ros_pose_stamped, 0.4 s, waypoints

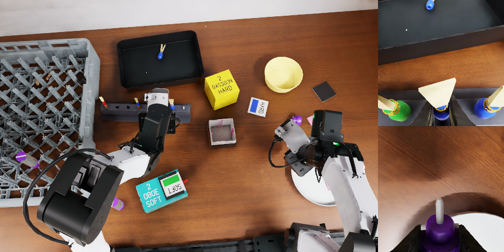R 239 -294 65, 29 0 -96, 55 -82 17, 29. L 420 75 59, 83 -10 -55, -12 -99 -1, 13. Camera 21 11 915, 36 -2 -93, -8 -100 -1
right_pose: {position: {x: 0.2386, y: -0.2943, z: 0.0654}, orientation: {x: 0.943, y: 0.301, z: 0.138, w: 0.045}}
right_gripper: {position: 0.0295}
left_pose: {position: {x: 0.4198, y: 0.0748, z: 0.0594}, orientation: {x: 0.879, y: -0.056, z: 0.473, w: 0.024}}
left_gripper: {position: 0.0131}

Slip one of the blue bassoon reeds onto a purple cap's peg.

right_pose: {position: {x: 0.2654, y: -0.2461, z: 0.0689}, orientation: {x: 0.923, y: 0.296, z: 0.247, w: -0.009}}
right_gripper: {position: 0.0000}
left_pose: {position: {x: 0.4253, y: 0.0725, z: 0.0934}, orientation: {x: 0.871, y: -0.051, z: 0.487, w: 0.029}}
left_gripper: {position: 0.0000}
